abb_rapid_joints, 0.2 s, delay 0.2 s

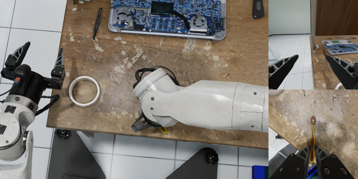R joints -2 -59 -23 -111 144 44 -59, 299 -49 30, 0 1 -100, 67 -74 0, 11. L joints 115 -77 -101 -124 -12 27 -11, 437 253 116, 94 -14 -31, -14 -99 0, 82. Camera 152 -2 967, 23 2 -97, 8 -100 0
T_ROB_R: MoveAbsJ [-2.1,-59.1,-23.2,-111.5,143.8,44.3,-58.9], vmax, fine, tool0;
T_ROB_R: g_MoveTo 11.4;
T_ROB_L: MoveAbsJ [115.2,-77.4,-101.5,-124.2,-12.4,27.4,-11.0], vmax, fine, tool0;
T_ROB_L: g_MoveTo 82.4;

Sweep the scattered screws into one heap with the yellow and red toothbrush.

T_ROB_R: MoveAbsJ [1.5,-59.9,-26.3,-118.9,142.5,43.3,-58.1], vmax, fine, tool0;
T_ROB_R: g_MoveTo 0.0;
